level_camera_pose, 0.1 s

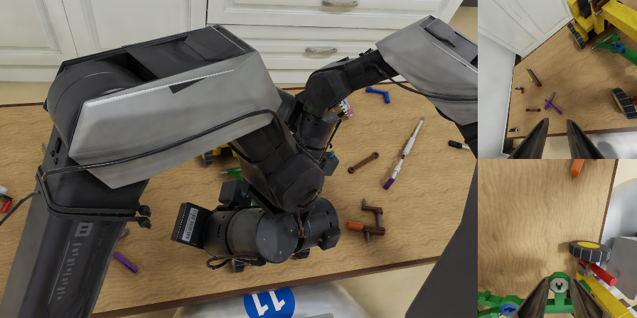R 156 628 349, -17 92 -36, 26 -31 -92, 25. L -11 523 232, -48 80 35, 85 52 -3, 25. Camera 992, 10 81 57, 99 -12 0
R539657337483592464526469408025 L497631308452580535585552497025

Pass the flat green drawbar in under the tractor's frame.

R539657337484592464526469408000 L495634308449578536585550513025
